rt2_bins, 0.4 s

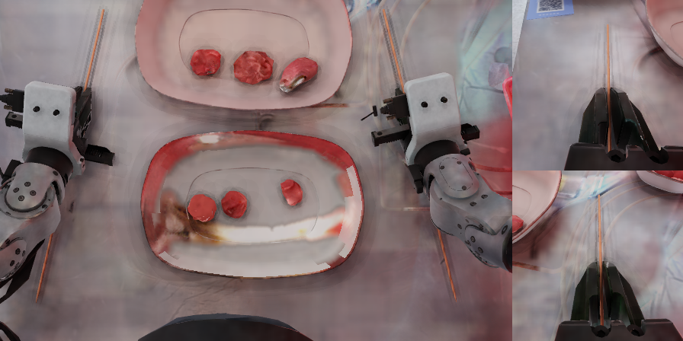R 333 -167 10, 76 20 -62, 25 -97 0, 4. L 323 207 14, 81 -15 -56, -18 -98 0, 5. Camera 148 -1 851, 11 1 -99, 2 -100 0

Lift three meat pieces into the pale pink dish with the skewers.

0 128 128 128 128 128 128 249 128 127 127 128 128 128 240
